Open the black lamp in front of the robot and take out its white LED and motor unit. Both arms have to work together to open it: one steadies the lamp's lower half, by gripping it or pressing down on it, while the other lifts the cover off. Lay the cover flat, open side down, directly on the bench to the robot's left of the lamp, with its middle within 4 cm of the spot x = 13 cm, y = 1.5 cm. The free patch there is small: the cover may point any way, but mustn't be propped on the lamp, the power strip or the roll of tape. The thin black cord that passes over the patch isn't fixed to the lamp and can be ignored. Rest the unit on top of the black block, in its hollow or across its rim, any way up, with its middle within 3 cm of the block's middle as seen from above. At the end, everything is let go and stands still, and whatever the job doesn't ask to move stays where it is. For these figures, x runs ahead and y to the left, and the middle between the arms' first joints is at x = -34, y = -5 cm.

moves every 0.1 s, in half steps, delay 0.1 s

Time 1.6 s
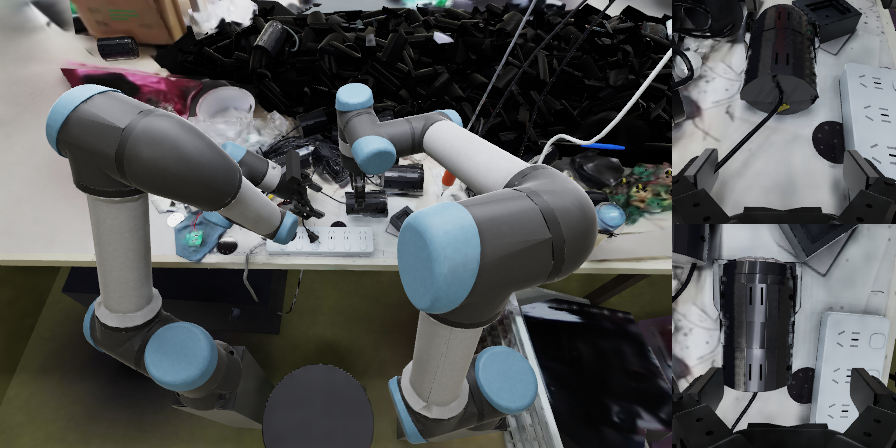C559 R516719404508599487507486401085 L495734406575566499507491401085

R482532530 L516528500
R492516513 L504510497
R497508504 L503506496
R500504498
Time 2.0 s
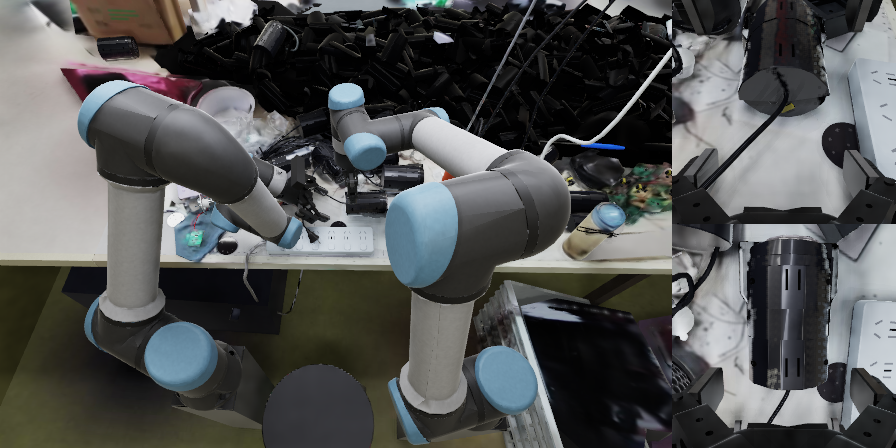C559 R513724410508599487505486401085 L498739407577564499506491401085

R498502498 L500502498
R498504498
R501502496 L499502496
R501502496 L499502496
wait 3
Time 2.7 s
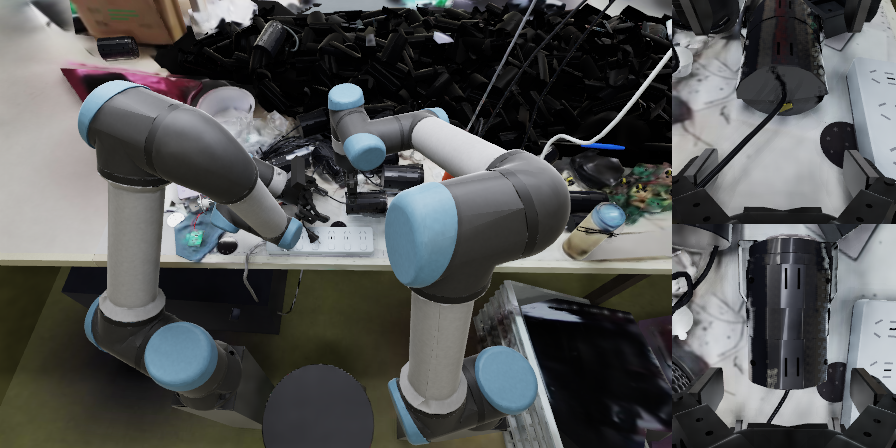C559 R513724410508599486505486401085 L498739407577564498506491401085

R504506499 L512496502498502500495
R510510499 L524492503496502499495
R516520498 L542488506494502499495
R523526497500502500500 L548490506492500499500
R521534497 L546500506
